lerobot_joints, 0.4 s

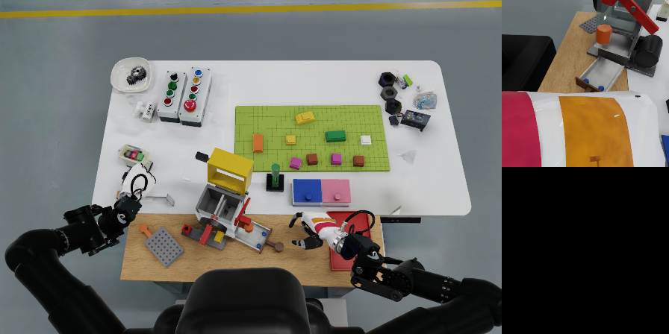R joints 40 -53 7 117 -72 -17 -21, 310 -123 99, -14 86 -49, 99 15 -1, 37, tips -71 108 181, -80 174 201, -69 120 145, -87 120 134, -108 124 127. L joints -81 44 40 -86 112 1 26, 447 352 45, -4 33 -94, 94 -31 -15, 35, tips -1 138 171, 4 197 183, 17 144 132, 32 153 122, 53 161 116. Camera 19 -29 1207, 41 2 -91, 2 -100 -2
{"right_j1.pos": 40.4, "right_j2.pos": -53.2, "right_j3.pos": 7.1, "right_j4.pos": 117.2, "right_j5.pos": -72.1, "right_j6.pos": -17.5, "right_j7.pos": -20.9, "right_grip.pos": 39, "right_thumb_x.pos": -71.2, "right_thumb_y.pos": 108.5, "right_thumb_z.pos": 181.4, "right_index_x.pos": -80.2, "right_index_y.pos": 173.5, "right_index_z.pos": 200.7, "right_middle_x.pos": -69.2, "right_middle_y.pos": 119.9, "right_middle_z.pos": 144.6, "right_ring_x.pos": -87.2, "right_ring_y.pos": 119.6, "right_ring_z.pos": 134.3, "right_little_x.pos": -108.0, "right_little_y.pos": 124.3, "right_little_z.pos": 126.6, "left_j1.pos": -81.3, "left_j2.pos": 44.2, "left_j3.pos": 40.0, "left_j4.pos": -86.5, "left_j5.pos": 112.3, "left_j6.pos": 0.9, "left_j7.pos": 25.6, "left_grip.pos": 37, "left_thumb_x.pos": -0.9, "left_thumb_y.pos": 138.3, "left_thumb_z.pos": 171.5, "left_index_x.pos": 4.2, "left_index_y.pos": 196.8, "left_index_z.pos": 183.3, "left_middle_x.pos": 16.6, "left_middle_y.pos": 143.7, "left_middle_z.pos": 131.8, "left_ring_x.pos": 32.3, "left_ring_y.pos": 152.7, "left_ring_z.pos": 122.4, "left_little_x.pos": 53.1, "left_little_y.pos": 161.3, "left_little_z.pos": 116.1}

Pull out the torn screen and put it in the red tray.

{"right_j1.pos": 44.2, "right_j2.pos": -43.0, "right_j3.pos": 9.6, "right_j4.pos": 112.1, "right_j5.pos": -67.8, "right_j6.pos": -14.7, "right_j7.pos": -20.0, "right_grip.pos": 46, "right_thumb_x.pos": -71.2, "right_thumb_y.pos": 109.0, "right_thumb_z.pos": 181.4, "right_index_x.pos": -80.2, "right_index_y.pos": 173.2, "right_index_z.pos": 200.7, "right_middle_x.pos": -69.2, "right_middle_y.pos": 119.9, "right_middle_z.pos": 144.6, "right_ring_x.pos": -87.2, "right_ring_y.pos": 119.6, "right_ring_z.pos": 134.3, "right_little_x.pos": -108.0, "right_little_y.pos": 124.3, "right_little_z.pos": 126.6, "left_j1.pos": -81.3, "left_j2.pos": 44.2, "left_j3.pos": 40.0, "left_j4.pos": -86.5, "left_j5.pos": 112.3, "left_j6.pos": 0.9, "left_j7.pos": 25.6, "left_grip.pos": 40, "left_thumb_x.pos": -0.9, "left_thumb_y.pos": 138.4, "left_thumb_z.pos": 171.5, "left_index_x.pos": 4.2, "left_index_y.pos": 196.4, "left_index_z.pos": 183.3, "left_middle_x.pos": 16.6, "left_middle_y.pos": 143.7, "left_middle_z.pos": 131.8, "left_ring_x.pos": 32.3, "left_ring_y.pos": 152.7, "left_ring_z.pos": 122.3, "left_little_x.pos": 53.1, "left_little_y.pos": 161.3, "left_little_z.pos": 116.1}
